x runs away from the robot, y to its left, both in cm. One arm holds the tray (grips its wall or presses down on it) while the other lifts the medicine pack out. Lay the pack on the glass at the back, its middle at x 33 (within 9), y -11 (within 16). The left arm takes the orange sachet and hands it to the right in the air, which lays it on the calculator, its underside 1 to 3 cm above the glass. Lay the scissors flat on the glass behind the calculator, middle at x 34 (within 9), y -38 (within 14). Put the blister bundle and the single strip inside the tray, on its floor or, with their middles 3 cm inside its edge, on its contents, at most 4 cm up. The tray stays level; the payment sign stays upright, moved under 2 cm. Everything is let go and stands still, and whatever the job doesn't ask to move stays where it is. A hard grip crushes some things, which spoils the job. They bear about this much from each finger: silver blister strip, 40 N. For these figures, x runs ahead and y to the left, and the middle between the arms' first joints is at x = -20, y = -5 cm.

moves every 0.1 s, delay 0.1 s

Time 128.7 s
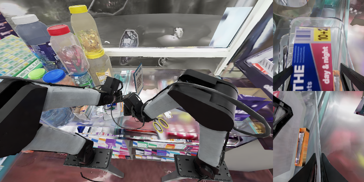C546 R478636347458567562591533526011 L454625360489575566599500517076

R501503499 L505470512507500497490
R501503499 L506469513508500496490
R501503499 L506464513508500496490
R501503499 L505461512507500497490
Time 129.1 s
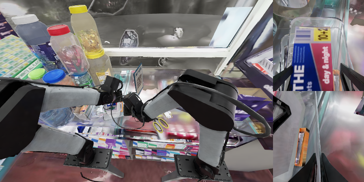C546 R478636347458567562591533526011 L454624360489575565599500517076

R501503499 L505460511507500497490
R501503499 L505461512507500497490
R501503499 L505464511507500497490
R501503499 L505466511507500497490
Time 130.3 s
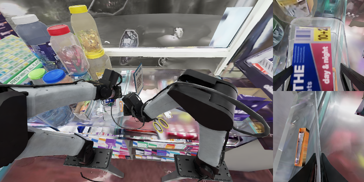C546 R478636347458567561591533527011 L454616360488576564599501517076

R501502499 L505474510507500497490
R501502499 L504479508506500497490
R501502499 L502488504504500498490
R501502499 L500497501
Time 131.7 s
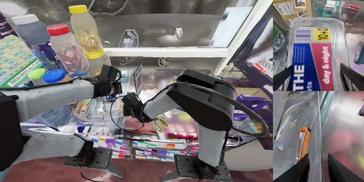C546 R477637347457566561590530530035 L455609362490572569599497517076

R499486503501503504500 L500497499
R495471507503502507500 L500493499
R492462508505502508500 L500490499
R494451505506498505500 L507489515498507501490
R495439504508495502500 L514490531497513501490
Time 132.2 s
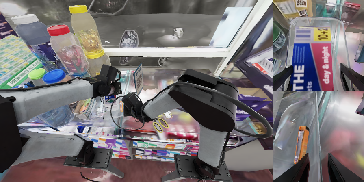C546 R478637346459568561591531528035 L455609361490572568599498517076

R492435506510494503500 L515495533496515502490
R492434502512491503500 L515505534494518503490
R496438496512490501500 L516506536493521503490
R498443493512490501500 L516504535495520503490
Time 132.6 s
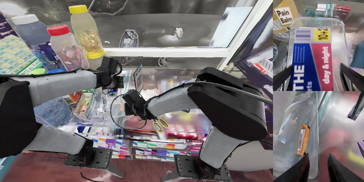C546 R481630344461571559592524531035 L459606370498574568600498506076

R501448488512490501500 L516503536496521502490
R507457482510490498500 L517504538497521502490
R509462479509490497500 L516505539498521501490
R508459480510489498500 L517507539498522501490
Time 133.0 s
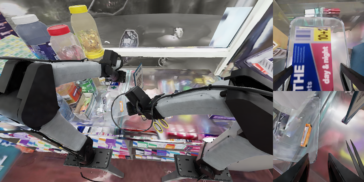C546 R486621340461571559590517540035 L463605383508576565599499489076

R509458480510489498500 L518507540498523501490
R508460480510489498500 L517506539498522500490
R508460479510489498500 L520509536498522500490
R510462478510489497500 L523511535498523500490
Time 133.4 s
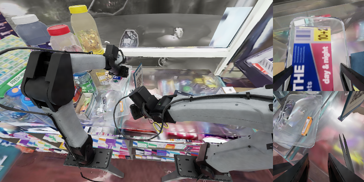C546 R492615331461572557586507550035 L468606398521576561595500468076

R509463480510490498500 L524512532498522500490
R502468489509493501500 L526514531497522500490
R497474496508496503500 L529514530498522500490
R495480500506497504500 L528514529499521500490
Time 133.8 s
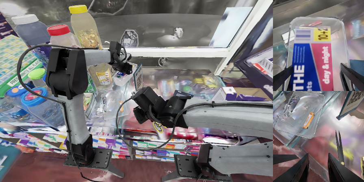C546 R496609325461573557582500557035 L476608409532577555587499451076

R495481500505498504500 L531518526499523500490
R495481500505498505500 L535521524499524499490
R495480500505498505500 L533521520499522498490
R495482500504498505500 L532526514500522497490
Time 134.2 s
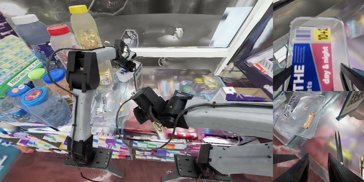C546 R496608325461572558582499558035 L483611420540578548577500436076

R495488501503499503500 L532527510501522497490
R496492501 L532527507500522496490
R497495501 L526523501499518497490
R497495502 L521523497499514497490
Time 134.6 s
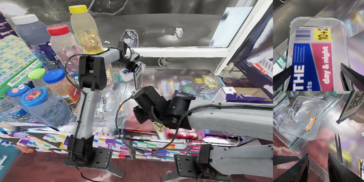C546 R496606325459569559581499559035 L490616425549577542565500424076

R497495501 L517521496499510497490
R498496501 L515521497499508497490
R498496501 L514524497498507497490
R498496501 L513527496497507498490
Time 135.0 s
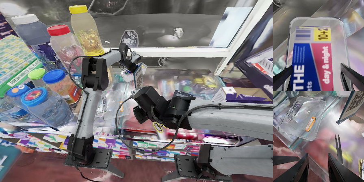C546 R495606325458569559581499559035 L492618426552575540560501420076

R498496501 L513529496497506498490
R498497501 L512531496497505499490
R499498501 L511531496496505499490
L510532496495504499490
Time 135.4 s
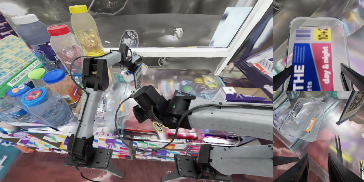C546 R495605325458569559581499559035 L493619426554574540557502418076

L510532496495503499490
L508528496495502499490
L506524496495501499490
L506523496495501499490
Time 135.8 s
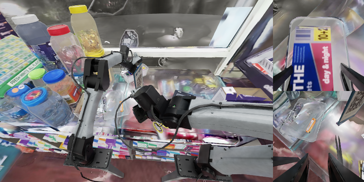C546 R495605325458568559581499559035 L494622426555574538555502417076

L506523496495501499490
L506523496495501499490
L506523496495501499490
L506523496495501499490
L505523496495501499490
L505522497495501499490
L502516497496500500490
L501511496497500500490
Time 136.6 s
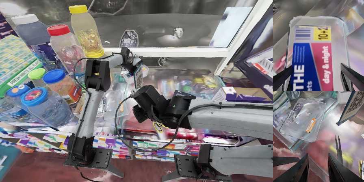C546 R495604325458568559581499559035 L496624426557574537555500416076

L501511496497500500490
L501511495497500501490
L501511496497500501490
L501511496497500500490
L501510496497500500490
L501510496
L500510496
L500510496
L501510496
L501510496
L500510496
L500510496
L500505498498500500522
L500499500499500500522
L500480509503500499514
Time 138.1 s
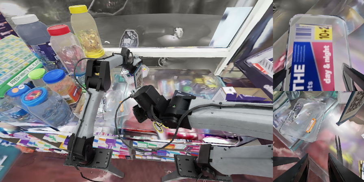C546 R495604325458568559581499559035 L496627425556575535555498417089

L499447521511501498500
L494431515512501498500
L487419507511501498500
L487422509513500498500
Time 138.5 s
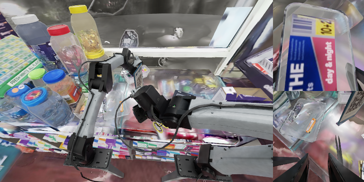C546 R495604325458568559581499559035 L496628424556577530555493417096

L492429512515501497500
L485428503516496496500
L485428503516496496500
L485429501514496497500
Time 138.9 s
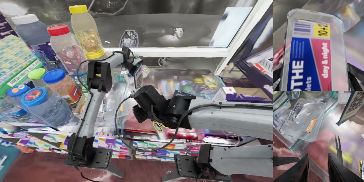C546 R495604325458568559581499559035 L496625423556577530555493417096

L479426497514493497500
L472431486511488497500
L472435487510489497500
L468432485510486498500
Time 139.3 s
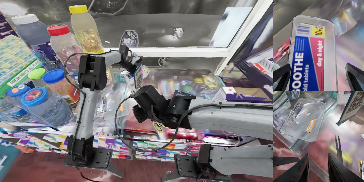C546 R495604325458568559581499559035 L494619419556575535559493420096

L465436482509484499500
L462441477507483500500
L459444477505482503500
L457449476502481507500
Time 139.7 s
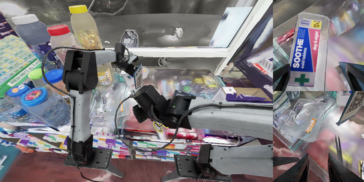C546 R495604325458568559581499559035 L487612409550576540570491429096

L463454483503485507500
L464460483503485508500
L462466478501484510500
L466466480502486508500
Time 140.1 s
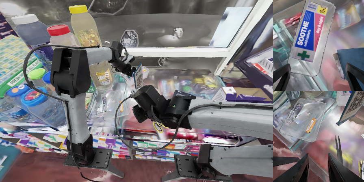C546 R495604325458568559581499559035 L479610400538584539580491441096

L467466481501485508500
L468470476499485509500
L473470482501488507500
L474473483501487507500
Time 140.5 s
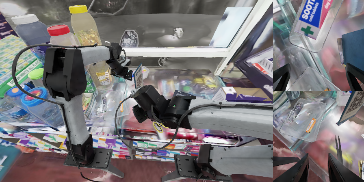C546 R495604325458568559581499559035 L472611390524592532588493453096

L473476478498486507500
L472481471494484507500
L473483472494483507500
L477485472494483507500
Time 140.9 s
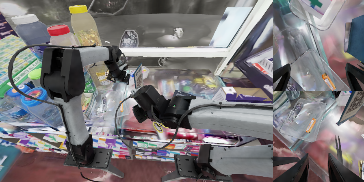C546 R495604325458568559581499559035 L466614382515597521593493465096

L480487472493483508500
L486489472493483507500
L491492473492483505500
L495496474492484504500
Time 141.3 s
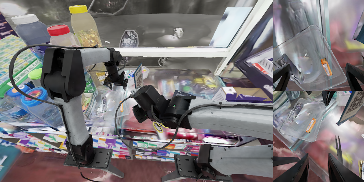C546 R495604325458568559581499559035 L461618369503600502599497485096

L497497477493485502500
L499499481494487502500
L498496489497492501500
L500495492499493500500
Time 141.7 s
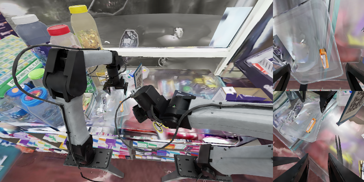C546 R495605325458568559581499559035 L461621361500599490600500500096

L501494491499495499500
L502494490498495499500
L502493492499496499500
L501493493499496499500
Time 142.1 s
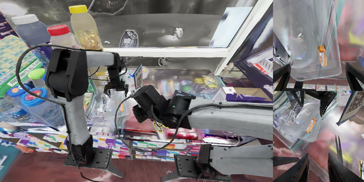C546 R495605325458568559581499559035 L462623358500599484600501507096

L501493493500497499500
L501493493500497499500
L501493494500498499500
L500491497
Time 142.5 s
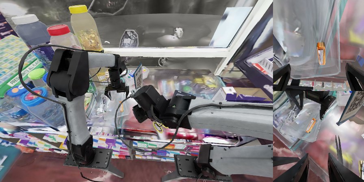C546 R495605325458568559581499559035 L463624355500598480599502511096

L499490499
L498489500
L498489501503501499500
L497489501503501499500
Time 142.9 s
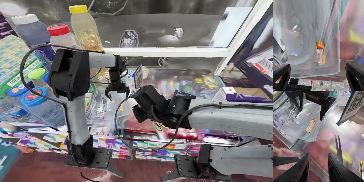C546 R495605325458568559581499559035 L464625354501598479599502513096

L498489501503501499500
L498489502503501499500
L498490503504501499500
L499491503504501499500
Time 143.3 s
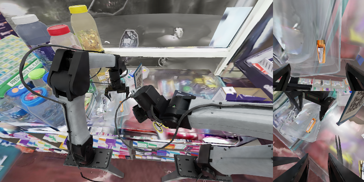C546 R495605325458568559581499559035 L463624354501598478599502513096

L499493502
L499498502
hold
hold
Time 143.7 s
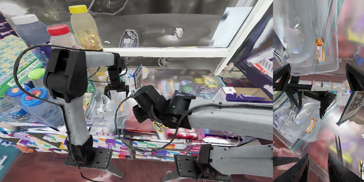C546 R495605325458568559581499559035 L464622354501598481599501512096

hold
L501505500499498500460
L503509501499496500460
L504513502499495500460
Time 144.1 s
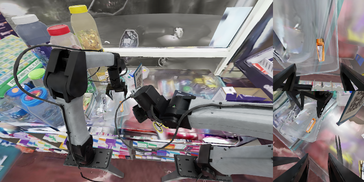C546 R495605325458568559581499559035 L464622354502598481599501511067

L505515503499493501477
L503522501498494501487
L502528499497495501500
L501531496496496501500
